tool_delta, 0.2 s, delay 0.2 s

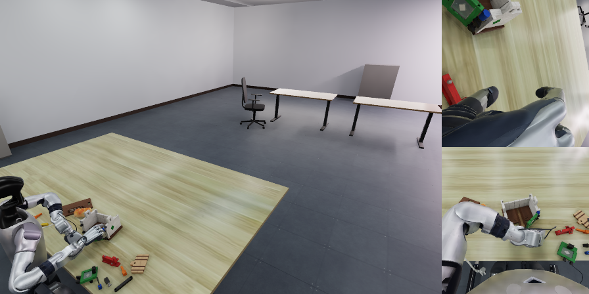R -605 893 935, 16 62 77, 54 -71 46, 40, tips -2 69 136, 0 124 134, -11 81 87, -26 81 86, -39 85 77. L -808 1054 1001, -25 88 41, 75 45 -49, 0, tips 6 88 128, 3 103 129, 12 82 88, 27 82 88, 40 85 79. Camera 1109, 0 41 91, 100 0 0

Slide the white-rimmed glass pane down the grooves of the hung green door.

R500500500500500500504t500500500i500500500m500500500 L534499497530525502500t500499500i500501500r500500500l500500500
